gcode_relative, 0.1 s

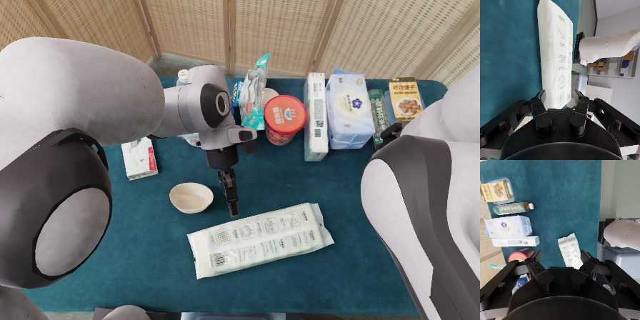R 338 -241 321, 3 0 -100, -100 0 -3, 85. L 321 25 100, -77 -25 -59, -56 -19 81, 61. Camera 157 -3 832, 36 2 -93, 9 -100 1

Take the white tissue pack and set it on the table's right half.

T2 G91 G1 X-1.3 Y-0.6 Z-2.4 A-0.1 B0.0 C0.2 S61.0
